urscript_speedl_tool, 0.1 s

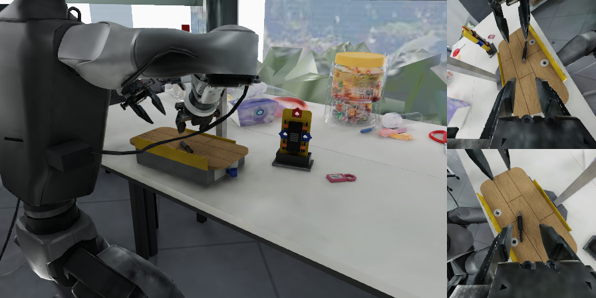R -69 257 735, -26 76 60, 91 -2 42, 43. L -156 253 811, 66 60 -45, -74 41 -53, 31. Camera 359, 0 38 92, 100 0 0

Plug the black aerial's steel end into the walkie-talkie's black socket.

speedl(in_tool([0.015, -0.021, 0.011, 0.10, -0.11, -0.01]), a=5) # right
rq_move(130) # right
speedl(in_tool([0.000, 0.000, 0.000, 0.00, 0.00, 0.00]), a=5) # left
rq_move(159) # left
